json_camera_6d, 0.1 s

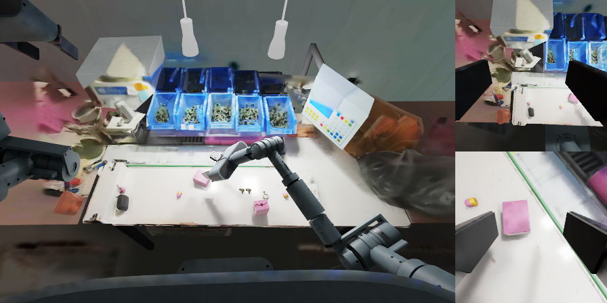R -64 66 878, -50 22 84, 52 -69 49, 77. L -429 -245 534, -3 2 100, 100 -1 3, 88. Base. Head -2 54. Camera 853, 0 -58 -82
{"right": {"position": [-0.064, 0.066, 0.878], "rotation": [-0.692, -0.684, -0.231, 0.522, -0.695, 0.494], "gripper": 0.077}, "left": {"position": [-0.429, -0.245, 0.534], "rotation": [-0.013, -1.000, 0.016, 1.000, -0.013, 0.027], "gripper": 0.088}, "base": [0.000, 0.000, 0.000], "head": [-0.030, 0.947]}

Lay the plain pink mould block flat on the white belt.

{"right": {"position": [-0.086, 0.084, 0.884], "rotation": [-0.726, -0.634, -0.268, 0.442, -0.728, 0.524], "gripper": 0.076}, "left": {"position": [-0.429, -0.245, 0.534], "rotation": [-0.014, -1.000, 0.017, 1.000, -0.014, 0.028], "gripper": 0.088}, "base": [0.000, 0.000, 0.000], "head": [-0.030, 0.947]}
